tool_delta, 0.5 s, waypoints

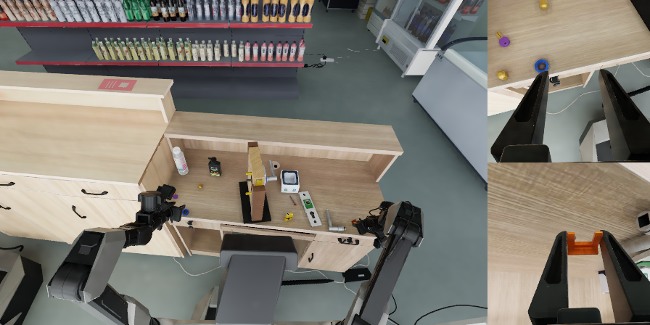R 523 973 458, -20 87 46, -90 2 -44, 24. L -255 751 431, 24 62 75, 95 2 -31, 38. Camera 1013, 0 76 65, 100 0 0

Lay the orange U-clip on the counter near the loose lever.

R507493502500502505476 L500500500500500500501
